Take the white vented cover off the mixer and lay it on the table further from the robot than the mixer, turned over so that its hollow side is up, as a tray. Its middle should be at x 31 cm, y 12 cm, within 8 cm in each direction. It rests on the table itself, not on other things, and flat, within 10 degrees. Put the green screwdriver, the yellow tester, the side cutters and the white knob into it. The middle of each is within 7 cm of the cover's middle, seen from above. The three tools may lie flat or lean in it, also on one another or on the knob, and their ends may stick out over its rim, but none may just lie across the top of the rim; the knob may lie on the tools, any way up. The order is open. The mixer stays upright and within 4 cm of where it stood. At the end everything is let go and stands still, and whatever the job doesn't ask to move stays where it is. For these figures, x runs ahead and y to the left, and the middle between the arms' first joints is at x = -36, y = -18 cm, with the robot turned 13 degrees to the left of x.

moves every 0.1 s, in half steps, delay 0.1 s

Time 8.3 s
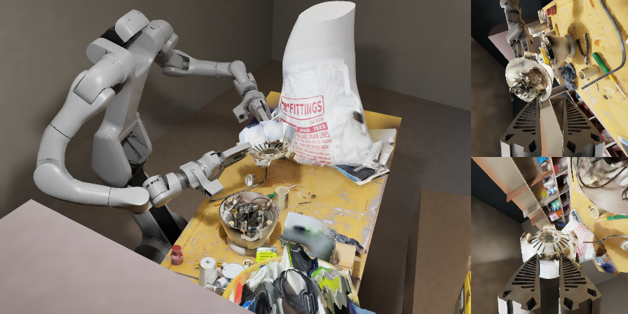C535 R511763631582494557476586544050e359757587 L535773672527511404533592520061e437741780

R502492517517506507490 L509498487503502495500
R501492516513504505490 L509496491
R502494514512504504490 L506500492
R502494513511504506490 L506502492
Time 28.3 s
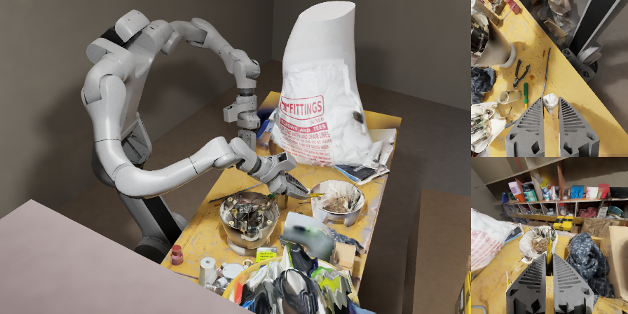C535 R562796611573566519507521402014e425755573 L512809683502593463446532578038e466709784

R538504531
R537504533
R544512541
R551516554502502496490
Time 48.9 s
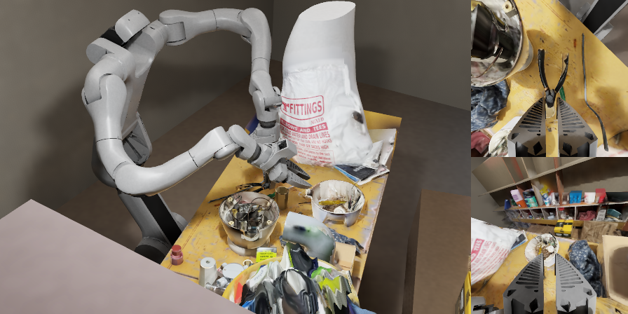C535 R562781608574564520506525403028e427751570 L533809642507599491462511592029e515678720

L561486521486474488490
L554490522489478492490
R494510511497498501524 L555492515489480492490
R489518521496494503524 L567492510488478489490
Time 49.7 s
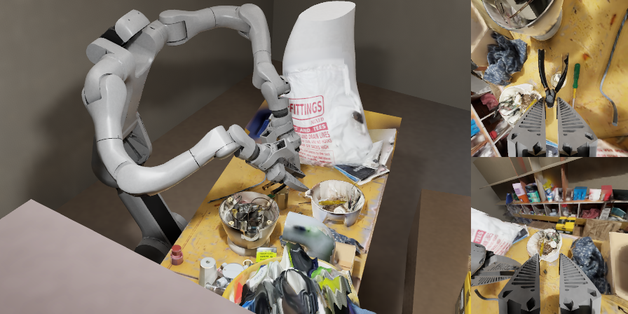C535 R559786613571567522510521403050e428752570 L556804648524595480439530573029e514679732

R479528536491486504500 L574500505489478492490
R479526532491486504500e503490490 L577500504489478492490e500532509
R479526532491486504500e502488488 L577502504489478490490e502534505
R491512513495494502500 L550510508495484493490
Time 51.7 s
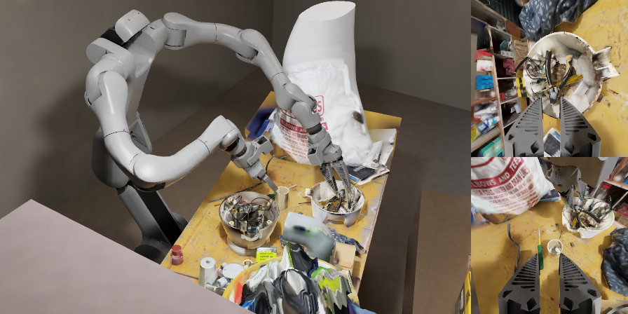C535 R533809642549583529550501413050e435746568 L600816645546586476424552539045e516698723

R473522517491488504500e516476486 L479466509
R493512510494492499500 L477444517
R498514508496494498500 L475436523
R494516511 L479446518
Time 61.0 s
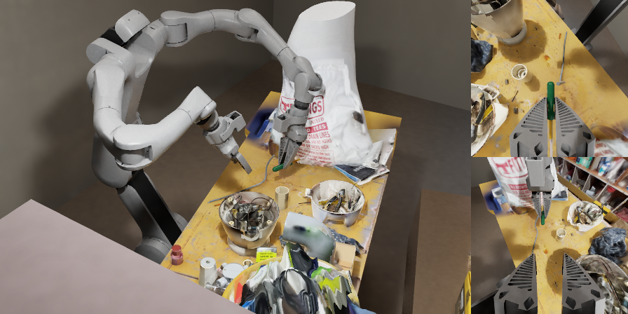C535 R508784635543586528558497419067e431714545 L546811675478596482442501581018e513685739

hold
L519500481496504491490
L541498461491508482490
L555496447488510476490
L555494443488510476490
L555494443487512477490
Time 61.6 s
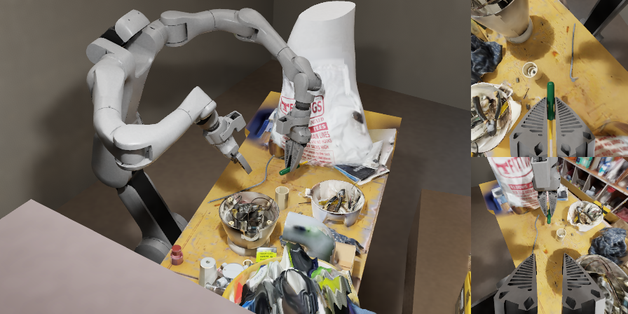C535 R508784635543586528558497419067e431714545 L554811668488597478446512583018e513685738

L533496463491508486490
L534498466492508485490
L548498455491510479490
L551494446489510478490
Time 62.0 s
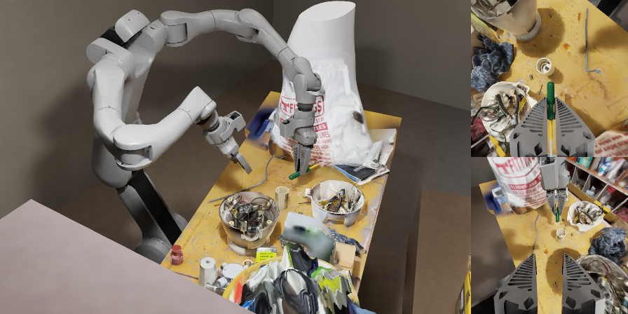C535 R508784635543586528558497419067e431714545 L563810660499596472453524585018e513685737

L551492450487510477490
L555490452486512475490
L547490457487512477490
L548492460488512476490
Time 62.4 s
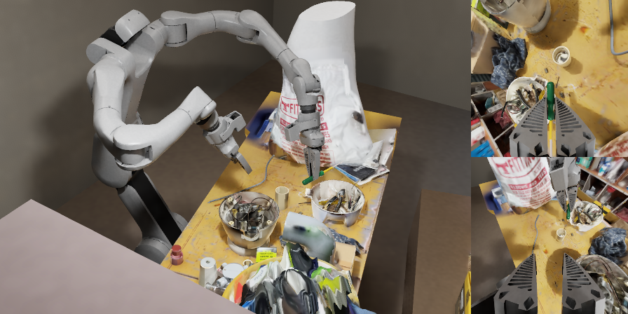C535 R508784635543586528558497419067e431714545 L574807650512592464463538585018e514685735

L557494460487512473490
L535498473490508484490
L517526477496504495490e504530484
L512548473e509542466
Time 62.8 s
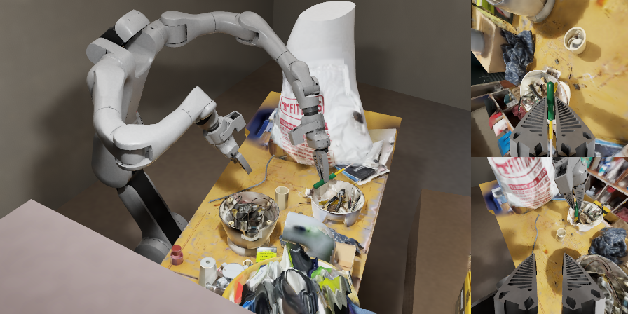C535 R508784635543586528558497419067e431714545 L583806644523587456474548584018e514688734

L501560476
L498548478
L499522484501502498516
L497510492501502498516
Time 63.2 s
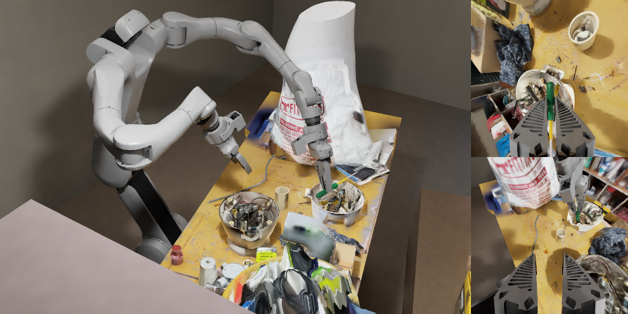C535 R508784635543586528558497419067e431714545 L585814640522587456474548584018e515693728

L501502498498500499515
hold
hold
L497502496
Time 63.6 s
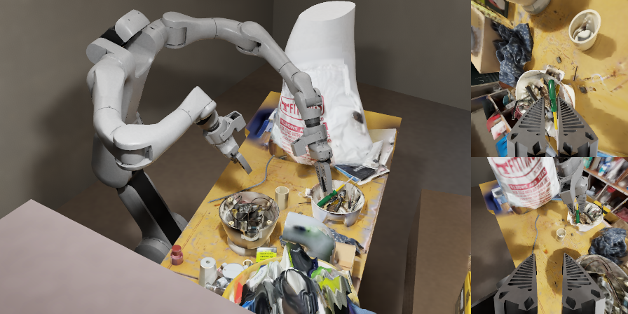C535 R508784635543586528558497419067e431714545 L585815640522587456474549584032e515694728

hold
L497482510
L494462520
L493436535
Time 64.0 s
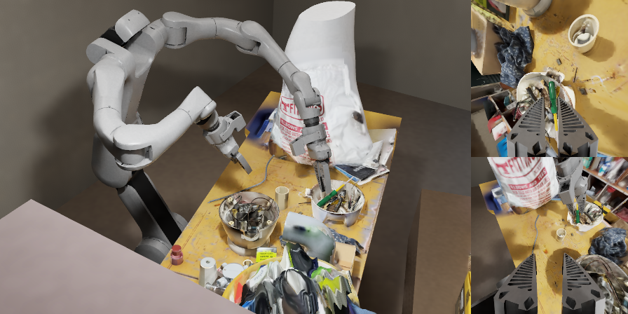C535 R508784635543586528558497419067e431714545 L583813640522587455475549583032e515693730

L490422540
L491414543
L488412544
L488412544500498500538
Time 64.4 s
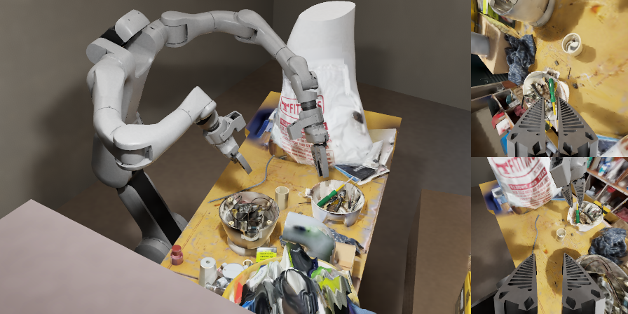C535 R508784635543586528558497419067e431714545 L580799647522587456475549584032e512686741

L488412544500500500538e467476562
L493446526500500500521e480492539
L492492516
L492508507
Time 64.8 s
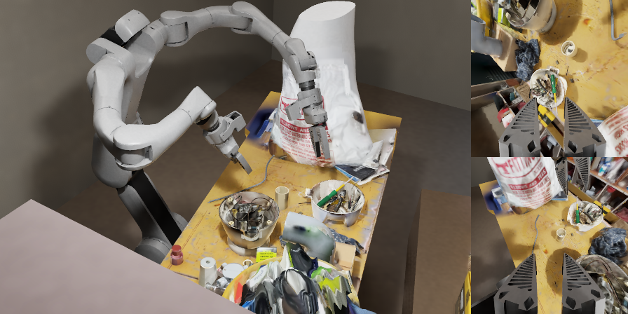C535 R508784635543586528558497419067e431714545 L579785653523586455475550583069e507681751

L495504504
L495504504
L496504503
L496502503
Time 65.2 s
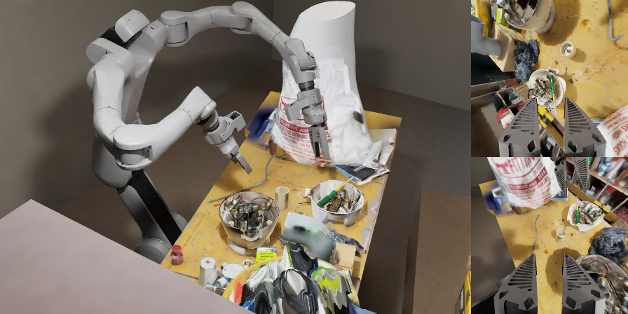C535 R508784635543586528558497419067e431714545 L579786654523587456475549583069e507681751

hold
hold
hold
hold
hold
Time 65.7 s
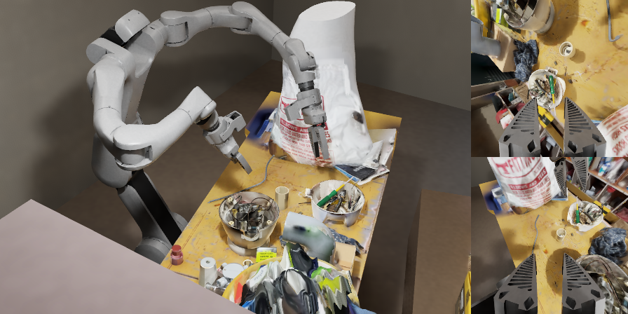C535 R508784635543586528558497419067e431714545 L579786654523587456475549584069e507681751

hold
hold
hold
hold
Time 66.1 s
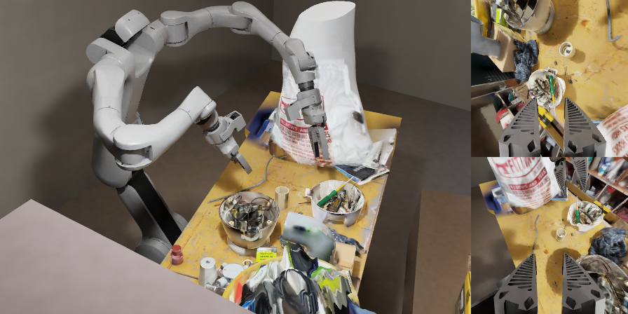C535 R508784635543586528558497419067e431714545 L579786654522587456475549584069e507681751

hold
hold
hold
hold
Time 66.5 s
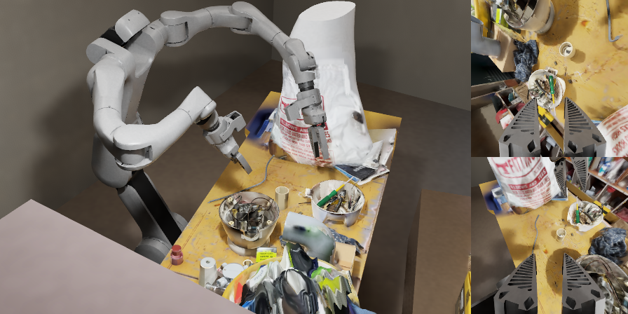C535 R508784635543586528558497419067e431714545 L579786654522587456475549584069e507681751

done
